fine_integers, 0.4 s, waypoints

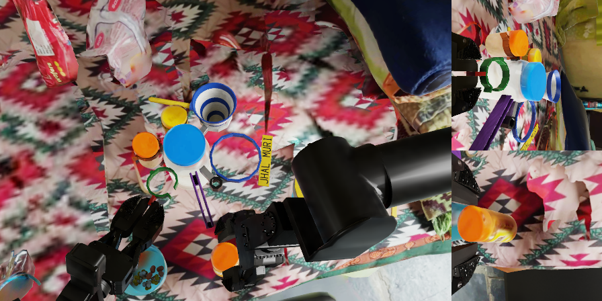R 235 -8 105, 2 40 -91, -100 9 2, 51. L 352 106 126, 73 -56 -39, -62 -79 -1, 6. Camera 158 6 865, 34 -8 -94, -23 -97 0
23518,-778,10548,-19002,20807,4233,5129,35228,10603,12607,22279,-7749,14858,601

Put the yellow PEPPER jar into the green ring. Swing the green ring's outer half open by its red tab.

23859,-826,11642,-18981,20771,4120,1005,35479,11254,12682,21825,-8320,14645,0
